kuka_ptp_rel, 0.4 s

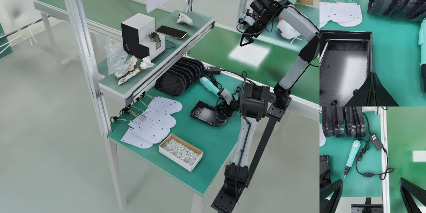R joints -12 78 98 -83 -7 -11, 281 -352 302, 46 3 -89, 1 -100 -2, 98. L joints -72 124 77 -21 -52 -66, 262 -73 39, 82 2 -57, 6 -100 6, 2. Camera -85 952 1059, 41 -59 -70, -82 -58 0

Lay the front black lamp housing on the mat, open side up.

L: PTP_REL {A1 -0.19, A2 -0.15, A3 -0.27, A4 0.38, A5 -0.06, A6 0.26}
L: GRIP(21.7)
